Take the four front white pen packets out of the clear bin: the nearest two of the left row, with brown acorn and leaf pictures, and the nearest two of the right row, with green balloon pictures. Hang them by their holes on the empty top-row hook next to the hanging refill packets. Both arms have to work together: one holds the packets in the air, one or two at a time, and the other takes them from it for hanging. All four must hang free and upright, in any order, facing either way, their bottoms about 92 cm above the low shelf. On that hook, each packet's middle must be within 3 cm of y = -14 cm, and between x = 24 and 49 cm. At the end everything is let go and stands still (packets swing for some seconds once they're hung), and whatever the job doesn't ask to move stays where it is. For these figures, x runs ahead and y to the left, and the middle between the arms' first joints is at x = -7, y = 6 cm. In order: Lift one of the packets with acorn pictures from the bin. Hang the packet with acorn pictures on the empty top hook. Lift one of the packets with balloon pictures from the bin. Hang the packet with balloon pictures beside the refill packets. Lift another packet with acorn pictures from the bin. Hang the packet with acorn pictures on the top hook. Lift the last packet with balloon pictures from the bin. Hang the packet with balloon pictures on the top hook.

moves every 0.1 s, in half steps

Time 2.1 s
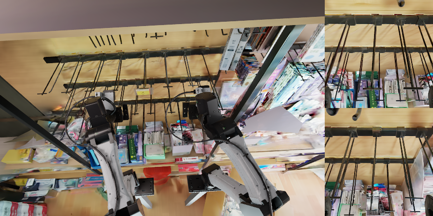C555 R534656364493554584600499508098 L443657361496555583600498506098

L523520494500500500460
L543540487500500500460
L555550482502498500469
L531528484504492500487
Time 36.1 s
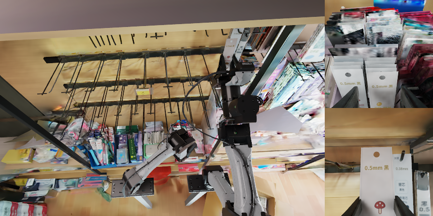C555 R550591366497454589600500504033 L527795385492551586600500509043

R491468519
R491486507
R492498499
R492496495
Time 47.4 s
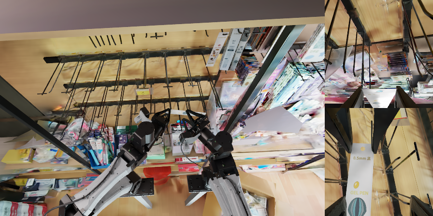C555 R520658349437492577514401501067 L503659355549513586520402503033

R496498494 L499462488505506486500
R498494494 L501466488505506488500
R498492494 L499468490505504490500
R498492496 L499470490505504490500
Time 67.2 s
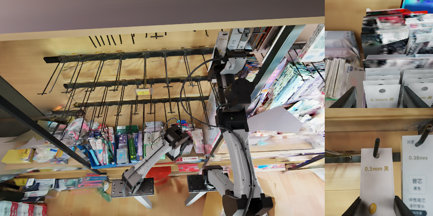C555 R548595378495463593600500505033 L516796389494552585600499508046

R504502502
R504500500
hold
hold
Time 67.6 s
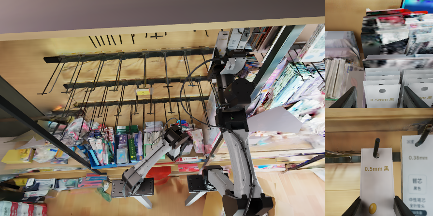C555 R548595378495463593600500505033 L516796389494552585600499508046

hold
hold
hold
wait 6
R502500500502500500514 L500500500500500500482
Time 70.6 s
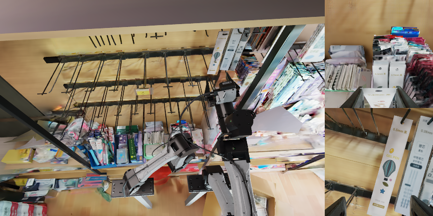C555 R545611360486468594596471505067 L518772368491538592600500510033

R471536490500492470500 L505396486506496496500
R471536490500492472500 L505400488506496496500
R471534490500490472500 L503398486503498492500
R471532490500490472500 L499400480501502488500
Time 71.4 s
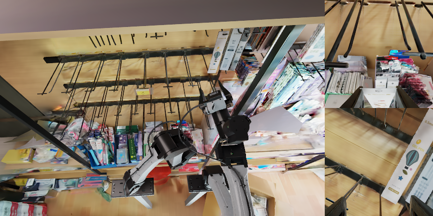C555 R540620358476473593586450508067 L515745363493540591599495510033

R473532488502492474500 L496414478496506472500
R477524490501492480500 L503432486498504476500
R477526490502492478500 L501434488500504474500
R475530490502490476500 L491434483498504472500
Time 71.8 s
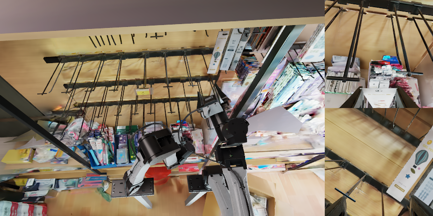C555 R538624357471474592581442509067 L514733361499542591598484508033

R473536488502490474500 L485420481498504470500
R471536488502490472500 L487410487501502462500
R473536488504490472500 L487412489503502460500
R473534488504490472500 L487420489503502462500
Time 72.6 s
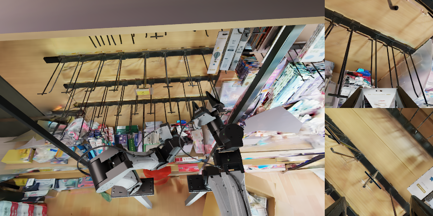C555 R533634355460479589564424511067 L509705358515535593586449505033

R471538486508488471500 L493432487501508460500
R475532488506490474500 L495440490501506464500
R473534486508490473500 L497438490501508462500
R471536484508488471500 L497436490499510462500
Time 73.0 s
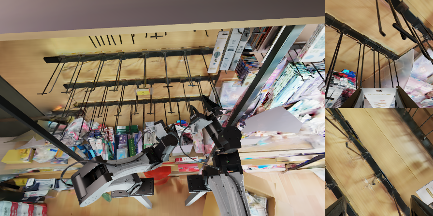C555 R531638354456481588555417510067 L507695357522531593577436503033

R475532486508490474500 L501438492501510464500
R473534486508488474500 L505428492501512460500
R471538486510486473500 L505420492499514458500
R473532486508488476500 L509420493501512460500
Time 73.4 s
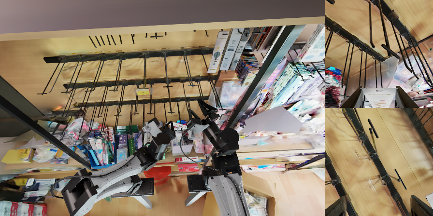C555 R528645352451484586543410509067 L504685356529526592562422502033

R473532484510488475500 L511406493501514454500
R471532482512486473500 L509408491497516454500
R475530486510488477500 L509418493499514460500
R475530486510488475500 L511412491499516458500
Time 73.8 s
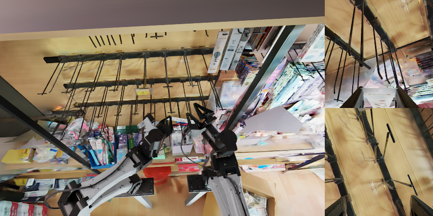C555 R525649351446487583533406506067 L503674356537520591546411501033

R475528484510488477500 L509422489497516462500
R475530484510488477500 L507420488499516462500
R479524488507490482500 L511434489500514470500
R483522489507490484500 L511444489498514474500
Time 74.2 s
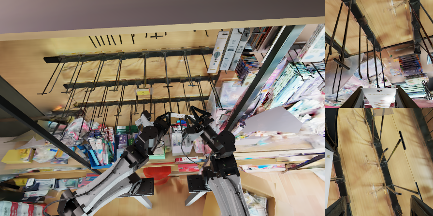C555 R523653350442488581524403503067 L503666355543515589533405501033

R483520489505490486500 L509450491498514478500
R483518489505490486500 L507446490500512476500
R485514491505492488500 L507446490502512478500
R485516491505492490500 L507452488499510482500
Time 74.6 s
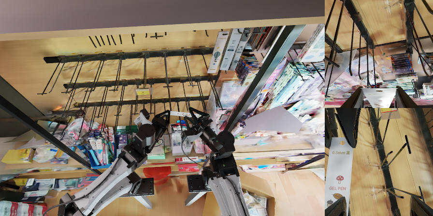C555 R522654349440489580519402501067 L502662355546513588525403502033

R485516491505492490500 L507456490499510484500
R485514489505492492500 L505454490501510482500
R487512489505492492500 L505454490501510482500
R487510489503492492500 L505458490503508486500
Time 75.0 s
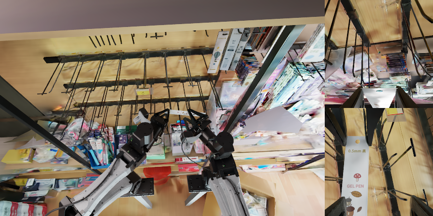C555 R522656349439490579516401500067 L502659355549512586519402503033

R489506491502492494500 L507464490503508490500
R488504493502494496500 L505470492503506492500
R490504493500494496500 L505472492503506492500
R492506493 L505472492503504492500
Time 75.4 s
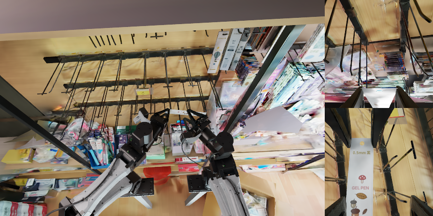C555 R521656349438490578514401499067 L502658355550512586518402503033

R492504493 L505472492504504494500
R492502495 L502476494504504494500
R494502496 L504488494
R496502498 L504494496
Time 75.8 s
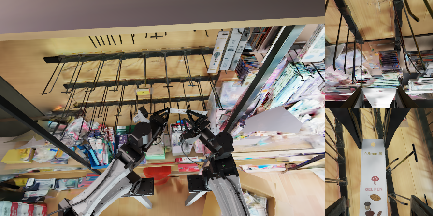C555 R520657348437491577513401499067 L503655353551508585515401501033

L502496500
L500496500
hold
hold
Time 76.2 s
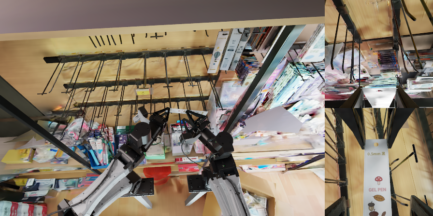C555 R520657348436491577513401499067 L503654353552507585514401500033

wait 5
R489498511
R481498519
R480500529
R494502530498510498500
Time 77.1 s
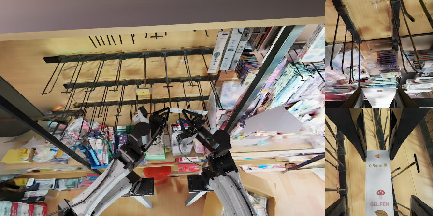C555 R516657349433491574513401500067 L503654353552507585514401500033

R500500528498512498500
R500494526500510498500
R498490526502510500500
R496488524502508500500
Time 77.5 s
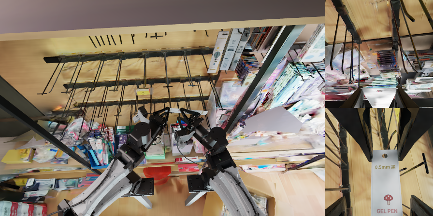C555 R514658352434494575512401502067 L503654353552507585514401500033

R496486522502508500500
R496484522502508500500
R499480518504508500500
R503476512506508500500
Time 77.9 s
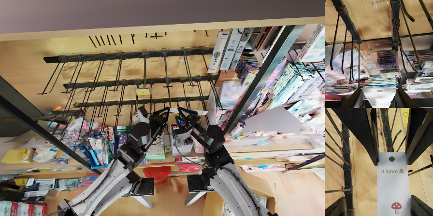C555 R512660354435496575510401503067 L503654353552507585514401500033

R507474511506508502500
R507472509508506503500
R508472507506506502500
R506474506506504502500
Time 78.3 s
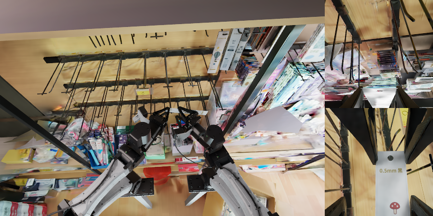C555 R513659354436495576510401502067 L503654353552507585514401500033

R506476506504504502500
R504482504
R502488502
R502494500
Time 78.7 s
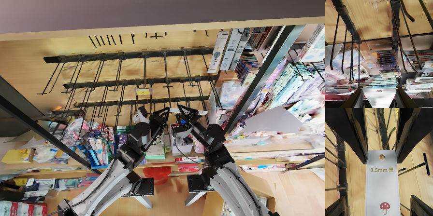C555 R513657355436493577511401501067 L503654353552507585514401500033

R502496500
hold
hold
hold
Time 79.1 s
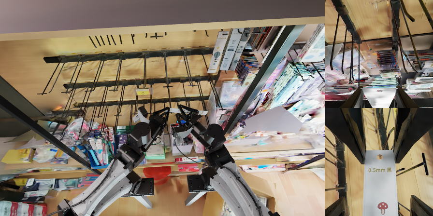C555 R513657355436493577511401500067 L503654353552507585514401500033

hold
R500500500500500500483
R500500500500500500483
R500500500500500500491
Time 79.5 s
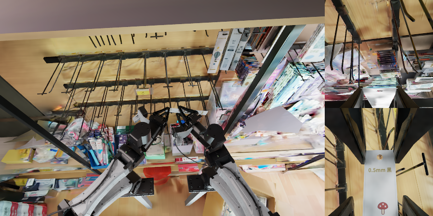C555 R513657355436493577511401500051 L503654353552507585514401500033

hold
hold
hold
R500500500500500500477
R500500500500500500477
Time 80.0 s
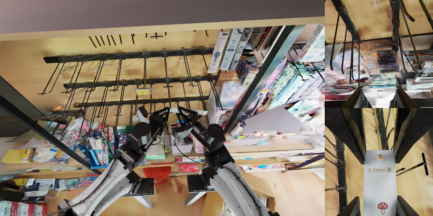C555 R513656355437493577511401500036 L503654353552507585514401500033

R500500500500500500490
hold
R500504500500500500495
R500504500500500500495
R500504500500500500506 L500500500500500502522
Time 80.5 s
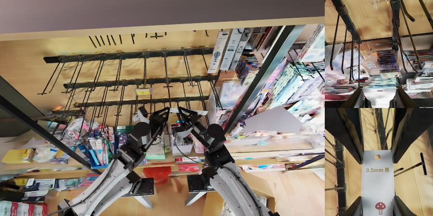C555 R513656355437493577511401500033 L503654353552507585514401500037

R500504500 L500500500498500502522
R498504500 L500500500500500502512
R498504500
R498506500
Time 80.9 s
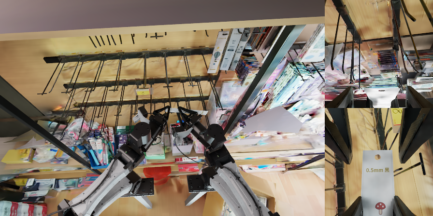C555 R513656355437492577512401499033 L503654353552508585514401500053

R498506500
R508504499 L486496475
R518502495 L471494452
R527490490493504510500 L484516465505494510489
R527474482488506521500 L503542488509490521489
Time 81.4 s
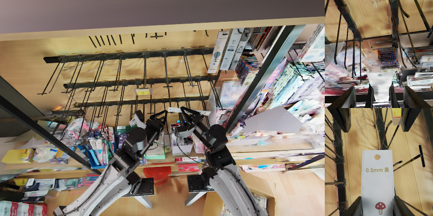C555 R516656354439493579513401501033 L500654347553507585516401498046

R521470481488504525500 L511568511504486528494
R525452484488508531500 L509592519501482536500
R531444484487512535500 L509592519503480540500
R533444486490512533500 L507584517503482536500
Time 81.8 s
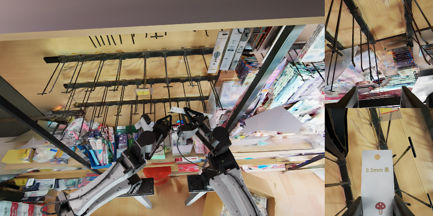C555 R519653352442492581525404508033 L504665349547514587532405498043

R535442488491512537500 L505588516501482540500
R537440493489514539500 L505590516503482540500
R532446494489512535500 L505584512501484538500
R534438498493514538500 L503590512501486540500
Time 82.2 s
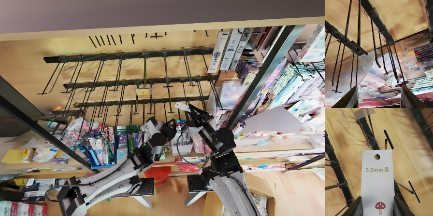C555 R523646351448487584541410512033 L507677352539521590549413499043

R538432505493514540500 L505588512501486540500
R536436507493512538500 L503582508501488538500
R533434512493510538500 L503590508499488542500
R531434516493510540500 L503590508499488542500
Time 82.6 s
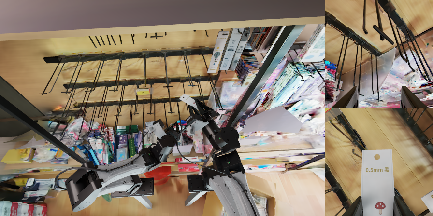C555 R527637352455482587556418512033 L511690355530528591565424502043

R529436516495508538500 L504582506499488538500
R531432514495508540500 L502586504497490540500
R533430514495508540500 L502586506499490538500
R531432514497508538500 L502582506497492538500
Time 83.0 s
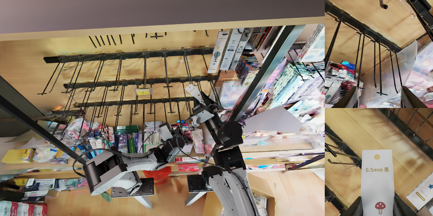C555 R531628355462477589570430512033 L513704356521536591579438506043

R531434514499508538500 L502582504497492536500
R531436514499506538500 L508574505500494532500
R531434514499506538500 L514574507500494532500
R526448508500506530500 L510548507502496522500
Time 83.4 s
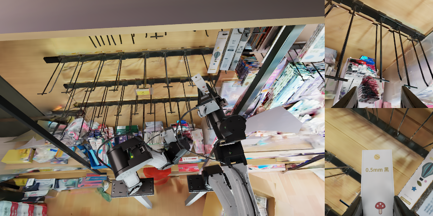C555 R534620358468472591581443510033 L515719357513543590589454509043

R526448508500504530500 L508548507505496518500
R529442510502506532500 L508556505505496518500
R531432512504506534500 L508578503500496526500
R526446508502504528500 L504558500501498520500
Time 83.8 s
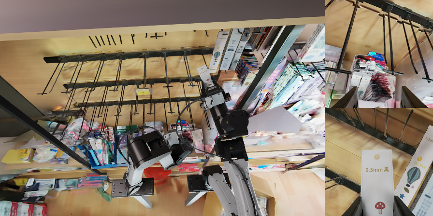C555 R537614360473468591588453509033 L516729359509544589592463510043

R527448508504504530500 L504552502505498516500
R527442508504504532500 L506558502505498516500
R531434510506504534500 L502580500502498522500
R528446506504504528500 L498560498503498518500
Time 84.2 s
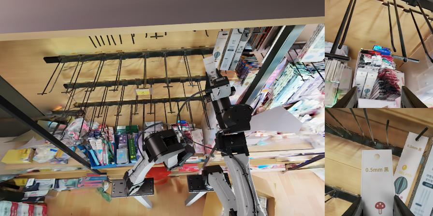C555 R540606363480463591594467508033 L518742360505546589595471509043

R528446506504504528500 L500558498505498516500
R530442506506504530500 L504562500505498516500
R533434508508504535500 L502580498503498520500
R530448506506502529500 L496560496503498518500
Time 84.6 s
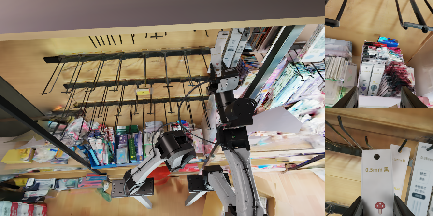C555 R543598365486459590598480506033 L519754360502547588597479509043

R528446506506502529500 L498558498503500516500
R530440506508502531500 L502562500505500516500
R531430508512502533500 L500580498503500520500
R528446504508502529500 L492562493503498518500
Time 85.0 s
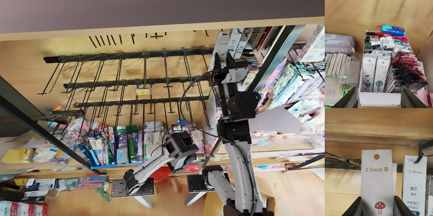C555 R546591368491455589600493506033 L521766361500547588599486508043

R520466499505502518500 L496558498503498516500
R515480493503502512500 L500562504505498516500
R513482491504502506500 L498578506503500520500
R511484491504502504500 L488560499501500520500
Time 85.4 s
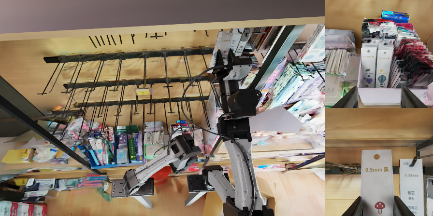C555 R548589368493454589600498506033 L523777363498548588599492507043

R511484491 L491554515501498516500
R505488492 L498552534499498514500
R502492494 L497566546497498514500
R502496498 L486552529495498514500
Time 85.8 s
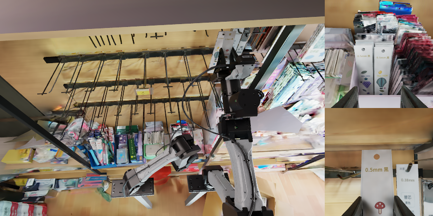C555 R549587367494453588600499506033 L525786369495548588600496508043

R502498498 L489542535493500510500
L497530546494500506500
L498528556494500504500
L495528546494500504500
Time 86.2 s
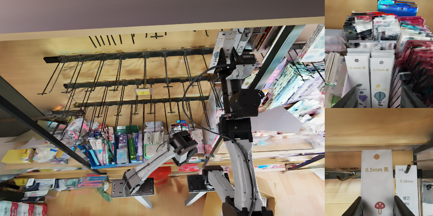C555 R549587367495452588600499505033 L526789378494549587600496509043

L492528522494502506500
L493528512494502506500
L493526512496502506500
L493526514496500506500
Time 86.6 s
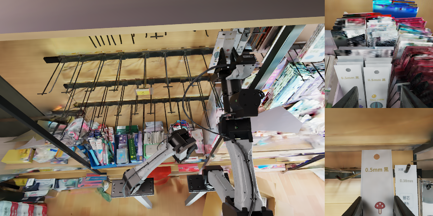C555 R549587367495453588600499505033 L527791383495551586600497508043

L491524511496500506500
L491522507
L490522505
L490522505
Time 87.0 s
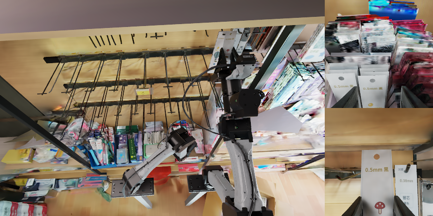C555 R549587367495453588600499505033 L528792386495551586600497508043

L488524505
L488520501
L486518495
L487518491
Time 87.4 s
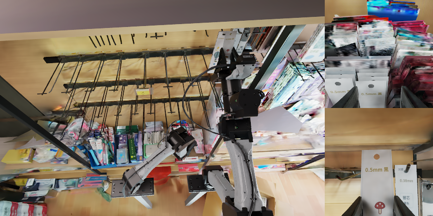C555 R549587367495453588600499505033 L528793387495551586600497507043

L487516491
L487516491
L487516491
L488514493
L492508495
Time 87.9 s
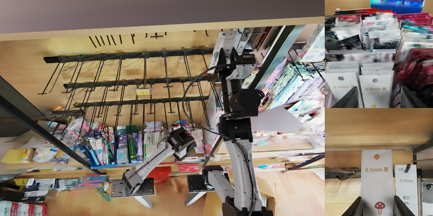C555 R549587367495453588600499505033 L527795386494552585600499507043

L496502500
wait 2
R500506506498500500500 L495500508
R499512514496500500500 L491502513498498502500
R499516518494500500500 L491504515
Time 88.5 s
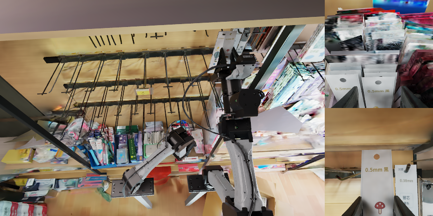C555 R549587367495453588600499505033 L526795387493552585600499508043

R498520524492500499500 L495506514
R498522526492500499500 L503506510
R498520524492500499500 L504508504
R496518522494500500500 L502506502
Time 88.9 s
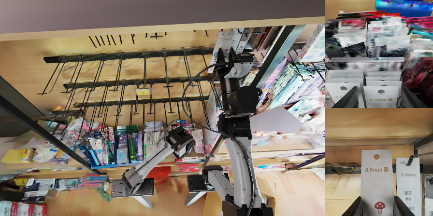C555 R549590370495456590600499505033 L525796389492552585600500510043

R497514518 L502504500
R497514518494500500500 L504504500
R497514518 L504504498
R497514518 L504504498
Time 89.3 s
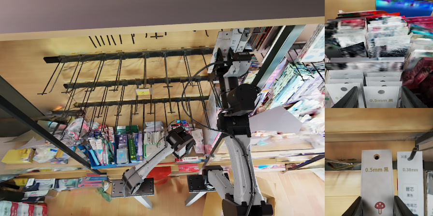C555 R549591372495458591600499505033 L525796390492553585600500509043

R497514518496500500500 L504502498
R497516520
R496518524494500500500
R496520524492500499500
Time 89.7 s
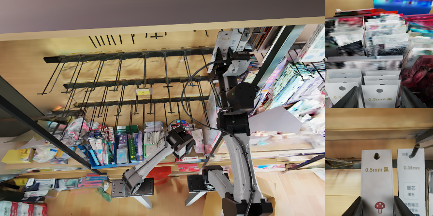C555 R549592374495459591600499505033 L526796389493553584600500508043

R496518522494500500500
R497512514
R499508508
R500506506
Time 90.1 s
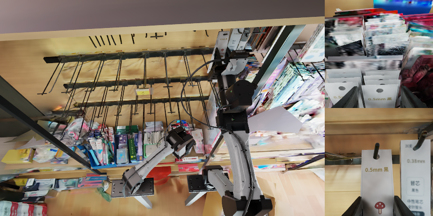C555 R548594376494461592600499506033 L526796389493553584600500508043

R500506506
R500506506
R500506506
R500506506
R500506506
R500506506
R500504504
R502504502
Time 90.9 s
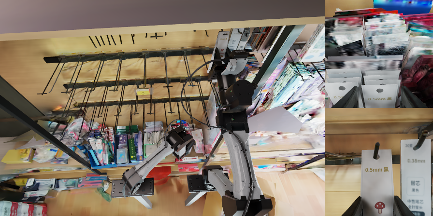C555 R548594377494462592600499506033 L526796389493553584600500508043

R502504502
R502504502
R502504502
R502504502
R502504502
R502504502
R502504500
R502504500
